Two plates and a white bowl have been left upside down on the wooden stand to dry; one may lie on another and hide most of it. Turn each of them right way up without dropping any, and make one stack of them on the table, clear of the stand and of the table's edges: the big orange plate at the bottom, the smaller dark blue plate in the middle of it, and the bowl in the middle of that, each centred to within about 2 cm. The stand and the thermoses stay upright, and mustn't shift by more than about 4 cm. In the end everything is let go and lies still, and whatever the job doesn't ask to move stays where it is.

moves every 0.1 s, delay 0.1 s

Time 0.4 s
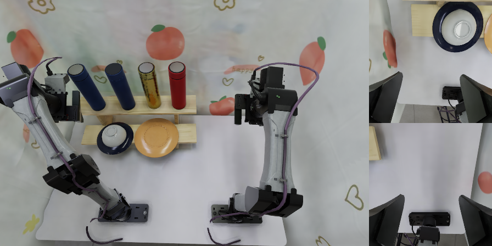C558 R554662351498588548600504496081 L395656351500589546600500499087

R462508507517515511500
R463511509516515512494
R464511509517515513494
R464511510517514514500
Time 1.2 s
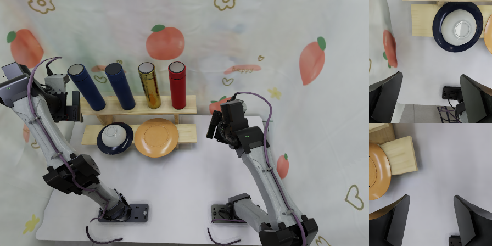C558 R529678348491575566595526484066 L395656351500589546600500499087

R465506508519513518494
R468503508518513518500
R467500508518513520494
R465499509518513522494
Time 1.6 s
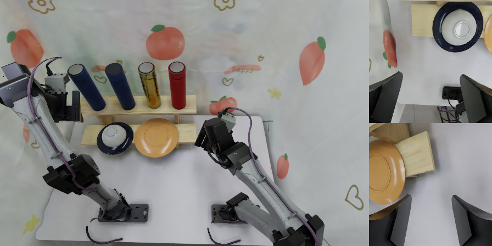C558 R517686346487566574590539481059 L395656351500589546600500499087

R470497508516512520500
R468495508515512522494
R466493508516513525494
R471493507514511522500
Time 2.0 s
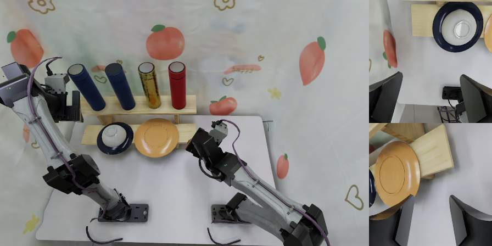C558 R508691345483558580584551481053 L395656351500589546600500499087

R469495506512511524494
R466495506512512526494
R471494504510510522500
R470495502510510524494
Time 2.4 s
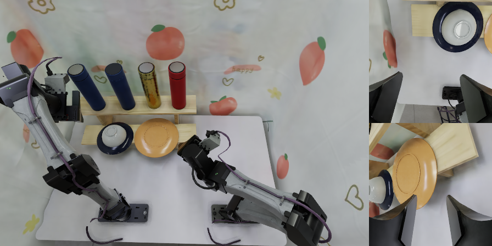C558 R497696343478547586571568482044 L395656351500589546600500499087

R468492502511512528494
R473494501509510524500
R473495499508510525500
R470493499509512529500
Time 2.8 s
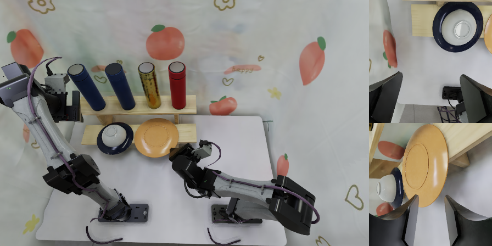C558 R487700341476538589559579482039 L395656351500589546600500499087

R476494498507509524500
R478498496506509526500
R480493496507510528500
R482496494506508524500
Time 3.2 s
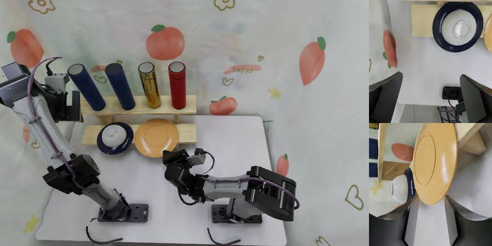C558 R480703339475531592545588482039 L395656351500589546600500499087

R487498493505508523500
R491494495505508524500
R492498494504507522500
R495497496503506518500
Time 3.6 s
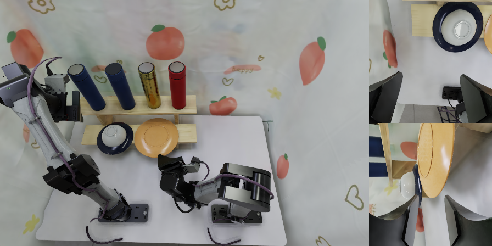C558 R474707336474523594527595484039 L395656351500589546600500499087

R497495499503506516500
R499496501503505514500
R499501501502504511500
R499502501502503510500
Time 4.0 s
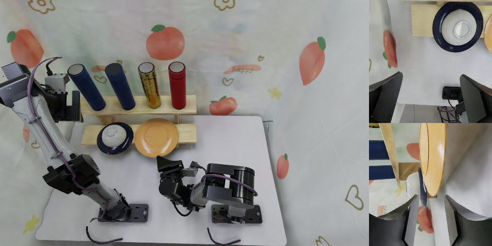C558 R472709335475519595516598485039 L395656351500589546600500499087

R499501501502502510500
R499502501501502509500
R500500500501502508500
R501497500501502506500
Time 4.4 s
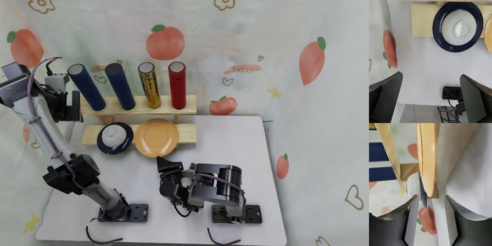C558 R472711336475517595510598485039 L395656351500589546600500499087

R502496500501502505500
R502497500501502503500
R502499500500502502500
R503500500
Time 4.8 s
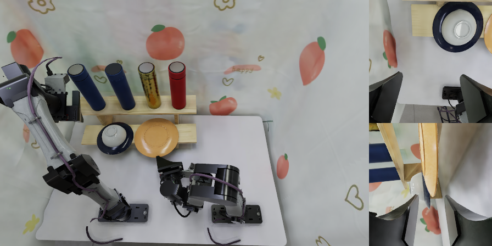C558 R471710336475515596507599486039 L395656351500589546600500499087

R502501499
R501501499
hold
R501502499
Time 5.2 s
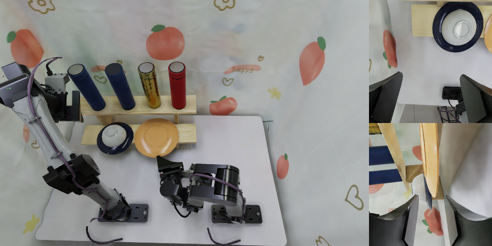C558 R472710336476515596505599486039 L395656351500589546600500499087

R501502499
R500502499
R500502500
hold
R499502505
R498502510
R496503516
R493502520
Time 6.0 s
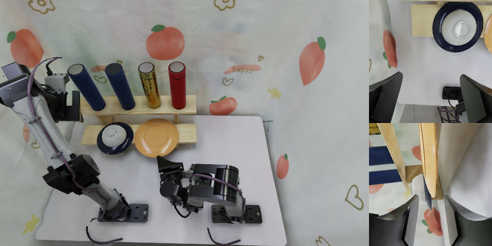C558 R472710336476515596505599486039 L395656351500589546600500499087

R489499522
R486495521502497502500
R485493521502497503500
R485493522502496503500
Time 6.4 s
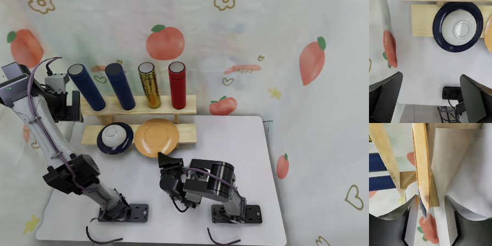C558 R472714342479517596508598484039 L395656351500589546600500499087

R486486518502496504485
R488482513503496504485
R489476507504496504486
R490471506505497503494
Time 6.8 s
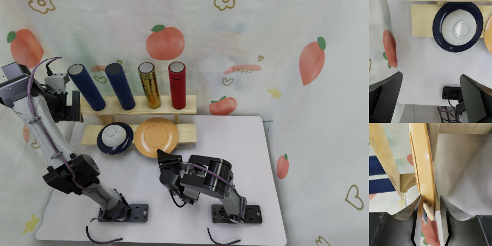C558 R471714346478517596507598484023 L395656351500589546600500499087

R491465507506498504491
R491462508506498504494
R491463510507498504483
R491464511507498504485
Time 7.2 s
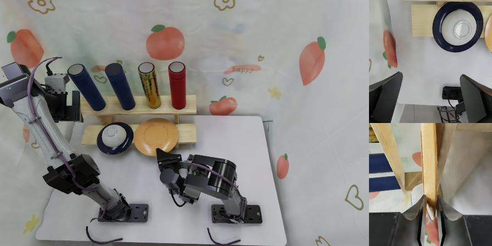C558 R470709347477514596506599487013 L395656351500589546600500499087

R493469509505498501489
R496479506503498497493
R497481500501497495494
R497482496501497493500
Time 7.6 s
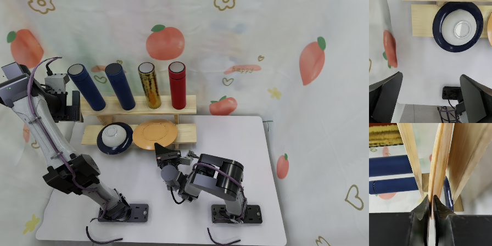C558 R469700349478507597497600492005 L395656351500589546600500499087

R497485497501497494500
R497488499501498496500
R495489499501497498496
R495490499501497499496
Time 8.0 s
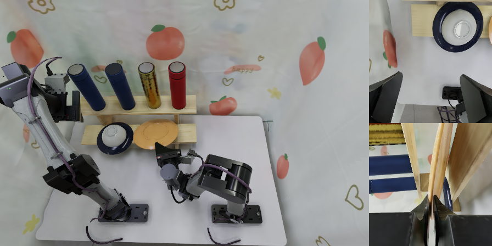C558 R470698348478509597503600491005 L395656351500589546600500499087

R495490499501497499496
R495490499501497499496
R495491500
R495492500
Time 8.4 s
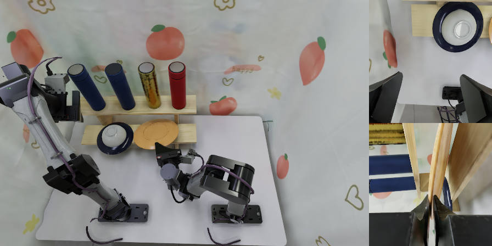C558 R470697348478510597505599491005 L395656351500589546600500499087

R495493500
R495493500501499502496
R496494500501499503496
R498494500501500503496
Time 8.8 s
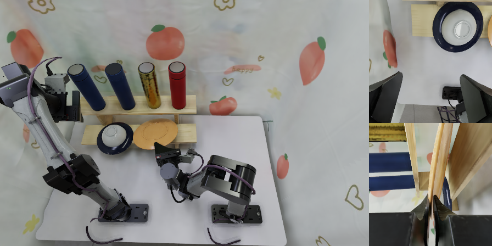C558 R469697348476510597507599492005 L395656351500589546600500499087

R499494501501500503496
R500495501501500503496
R500495501501500503496
R500495501501501503496
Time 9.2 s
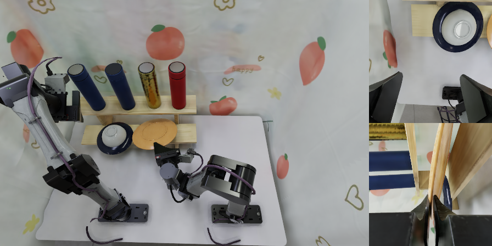C558 R469697348476510596507599492005 L395656351500589546600500499087

R501495501501501503496
R501495501501501503496
R501495501501501503496
R501496501501501503496
R501497501
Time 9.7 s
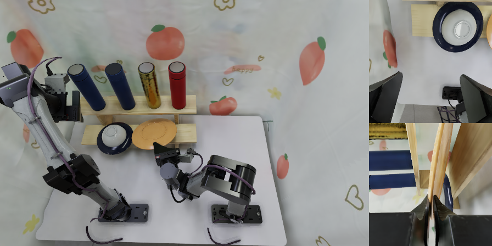C558 R468696348475509596506600492005 L395656351500589546600500499087

hold
hold
hold
R501502501
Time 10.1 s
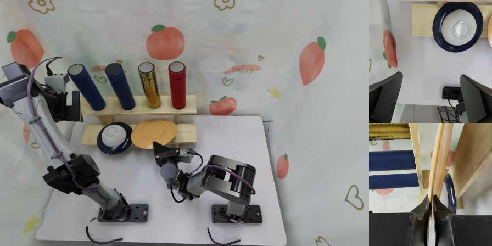C558 R468695348475508596504600493005 L395656351500589546600500499087

R501502501
R501502500
R501502500
R501502500
R501502500
R501502500
R500502500
R500502500
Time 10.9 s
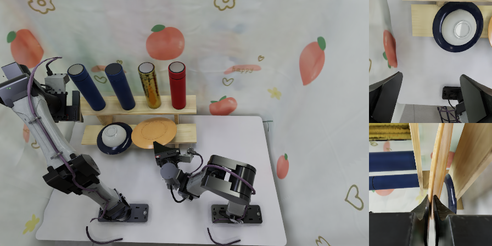C558 R469695348476508597504600493005 L395656351500589546600500499087

R500502500
R496494492500495495496
R492485484501491491496
R489478473502486485496
R487475466503483480496
R487485462504483475496
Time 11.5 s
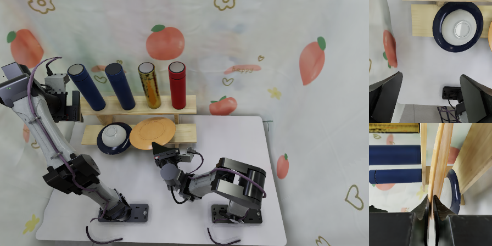C558 R468691345473507596507600494005 L395656351500589546600500499087

R488496462504484470496
R490505464505486467496
R493507466507489466496
R495508468508491466496
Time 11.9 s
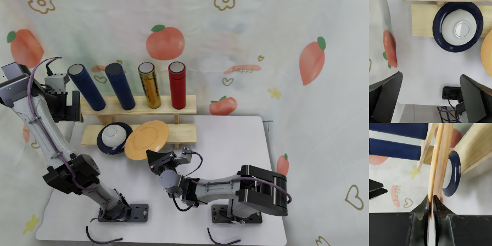C558 R463684332459510591529596503005 L395656351500589546600500499087

R498508470509494467496
R503507474511497468496
R507506477512499468496
R510505481513500469496
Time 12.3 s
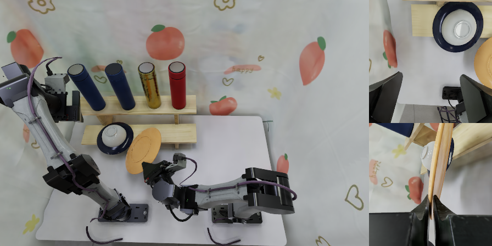C558 R460686321454515587553584514005 L395656351500589546600500499087

R511504484513500469496
R513505486513500469496
R514506488513500468496
R515507490513500467496
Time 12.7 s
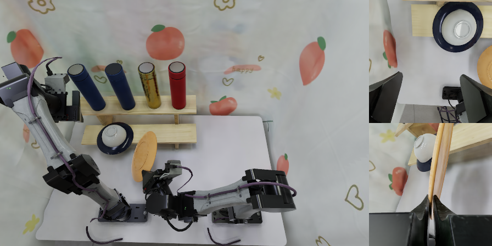C558 R460687314454516588570566525005 L395656351500589546600500499087

R517508492513499466496
R518510495512499465496
R519513497512499464496
R521514500511499464496
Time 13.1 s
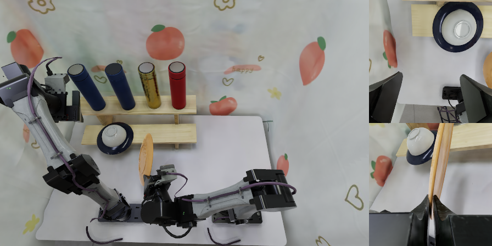C558 R462687311455518588583545533005 L395656351500589546600500499087

R522516501511498463496
R524519502511497462496
R524519502510497461496
R525520500510496461496
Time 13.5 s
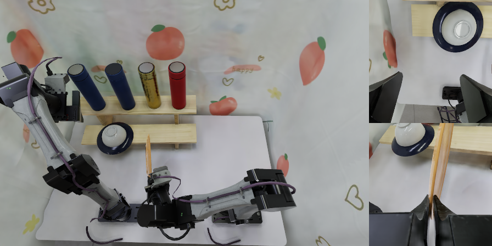C558 R465690310458522588590520538005 L395656351500589546600500499087

R525520499510495462496
R527522497510494462496
R527522497509493461496
R528521496509493461496
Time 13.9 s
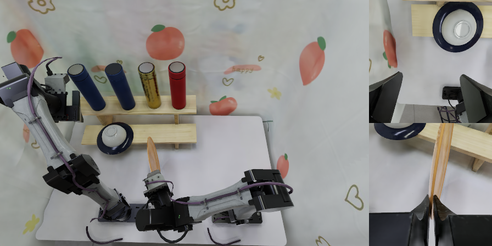C558 R469694309460527588590493543005 L395656351500589546600500499087

R528520496509492462496
R530519496510491462496
R531519496511491462496
R533520497512491462496
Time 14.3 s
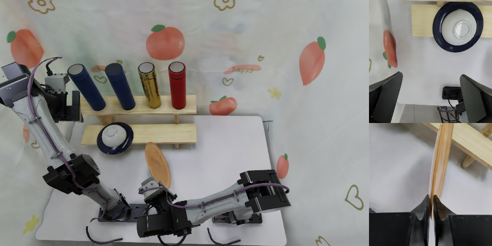C558 R472699307461532586583472548005 L395656351500589546600500499087

R535521498512491461496
R537520499513491461496
R539520500513490460496
R541520501515490459496
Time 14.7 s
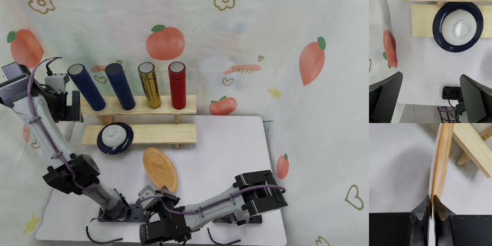C558 R476703303460536584567449554005 L395656351500589546600500499087

R542519502515490459496
R542517503516489459496
R543515505516489460496
R543513507517489460496
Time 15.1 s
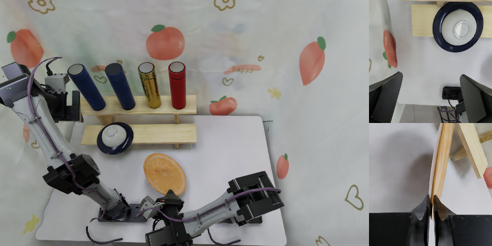C558 R481708300461539583550433555005 L395656351500589546600500499087

R542512508518489460496
R541512508519489459496
R540511509519489460496
R535506511517492467496
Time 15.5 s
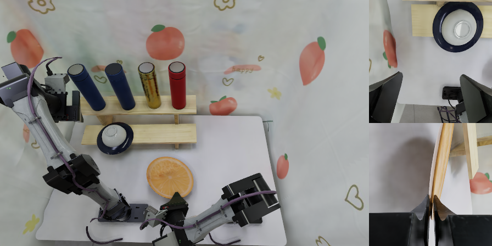C558 R488714299461541582523418552005 L395656351500589546600500499087

R532504513516494471496
R529503513515495475496
R528505513514495476496
R527504512514495477496
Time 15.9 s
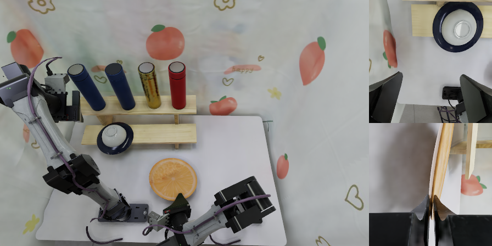C558 R492718298463542583508413548005 L395656351500589546600500499087

R525503512513495479496
R523503511512495480496
R522503511512496481496
R520501511512496482496
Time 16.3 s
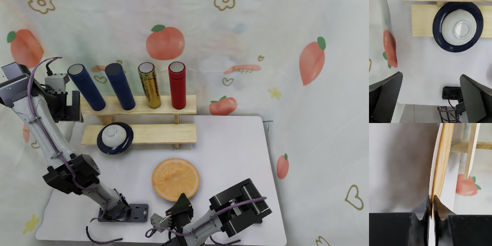C558 R494720299464542583500411545005 L395656351500589546600500499087

R519499510511497484496
R519496511510497486496
R519494511510497486496
R519494511510497486496
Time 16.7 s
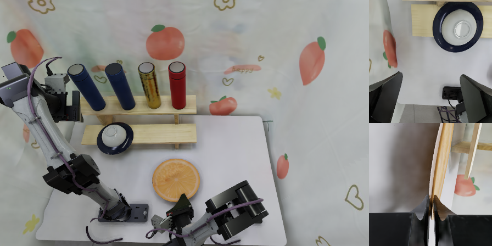C558 R494722299464542584497410544005 L395656351500589546600500499087

R518493511510497486496
R516493510509498488496
R513492509508499490496
R510492507507499492496
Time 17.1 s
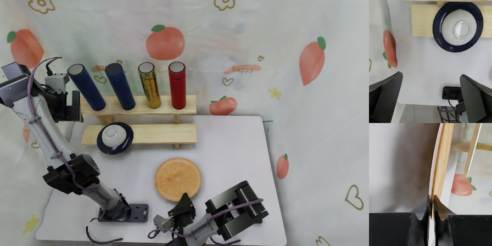C558 R497722300465541584492409541005 L395656351500589546600500499087

R508493506506499493496
R507495504505500495496
R504497503503500497496
R502498501
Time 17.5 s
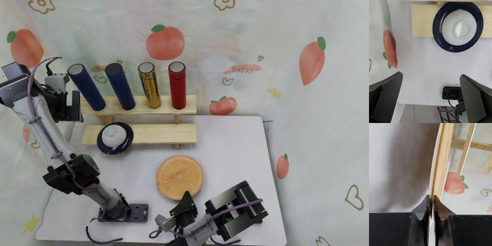C558 R498721301466539586487408537005 L395656351500589546600500499087

hold
hold
hold
hold
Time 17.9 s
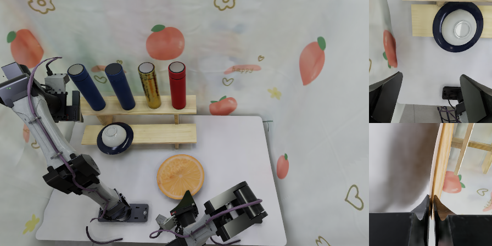C558 R499720302467538587484408534005 L395656351500589546600500499087

R499505500
R499509500
R499512500
R498514500
R497514499498500503496
R496514499498500503496
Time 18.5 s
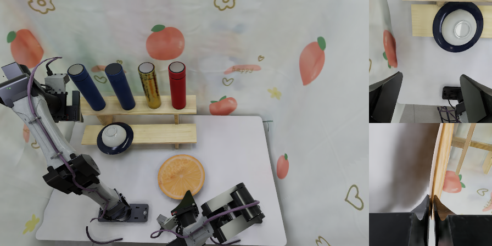C558 R500722302468538587482408534005 L395656351500589546600500499087

R496512499498500503496
R496511499498500503496
R496509499495501502514
R497508498492501500509
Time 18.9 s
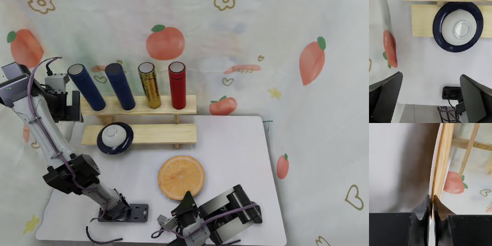C558 R500724302467538587484408534005 L395656351500589546600500499087

R497508497489501498512
R498509496485501498500
R500510490486501499500
R502511484488501500500
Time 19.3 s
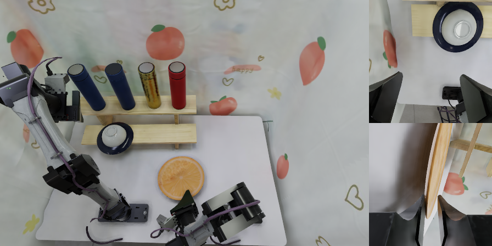C558 R499724302467541585481409536018 L395656351500589546600500499087

R504511480491501499500
R505509477492502500500
R507509477492503500500
R509509478493504499500
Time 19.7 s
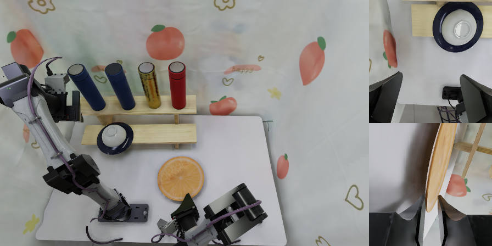C558 R500724297465544583481410539018 L395656351500589546600500499087

R504489481491507502500
R496470484489509505500
R484469495485512512500
R477475506484513517500
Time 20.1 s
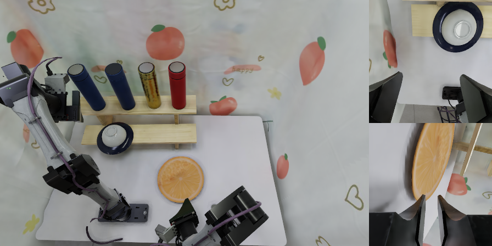C558 R499720293465544582483410541018 L395656351500589546600500499087

R485490510487511511500
R479497513490509512500
R468498514490507517500
R466497511490506519500
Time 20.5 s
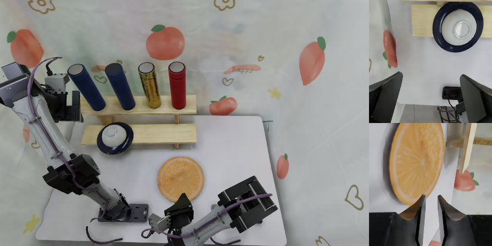C558 R494713297469547583501413549018 L395656351500589546600500499087

R461493515491507522509
R458492518491507523509
R460492517492506522506
R456488520492506525507
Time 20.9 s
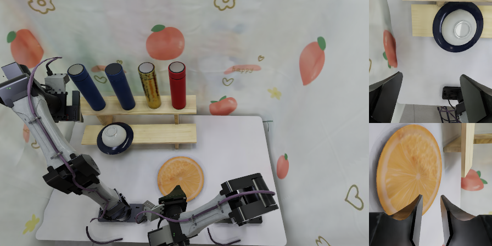C558 R488712305471546584517416551026 L395656351500589546600500499087

R452485521492505527507
R452484522492505527500
R449482525492504528507
R445482525491502528506
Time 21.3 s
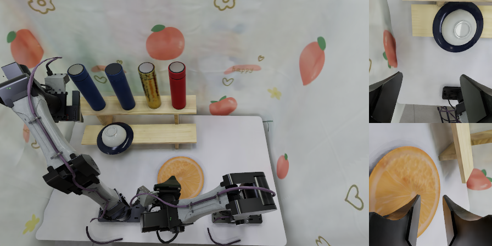C558 R482710313473543586533420550034 L395656351500589546600500499087

R443483527491502529500
R450487517492499524500
R448490516492497523506
R446490519492495524506
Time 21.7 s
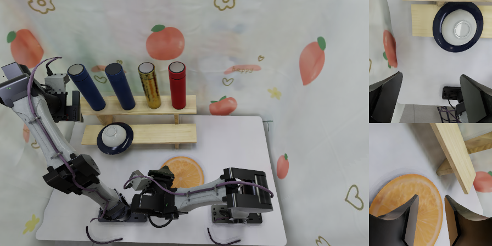C558 R474706321472541587549428549040 L395656351500589546600500499087

R441488527492496526500
R447487521494495524500
R444483520496494526507
R441480521497494527507
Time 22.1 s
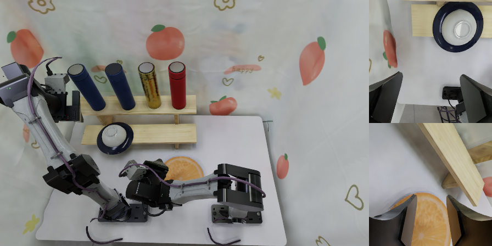C558 R466705329470540587559436550046 L395656351500589546600500499087

R437476527498495530500
R446477521498495526500
R445474520499494528506
R442472521500494529506
